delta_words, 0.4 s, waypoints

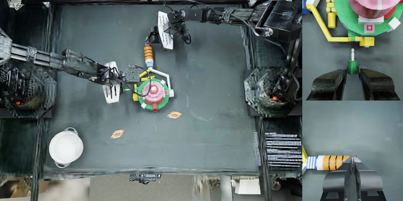R -13 930 474, -59 81 -6, -11 -1 99, 0. L -119 946 276, 30 95 1, 11 -3 -99, 15. Camera 990, 0 97 24, 100 0 0

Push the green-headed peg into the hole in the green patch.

R right 23 up 18 near 20 tipright 2 L up 1 away 1 tipaway 0 close 15
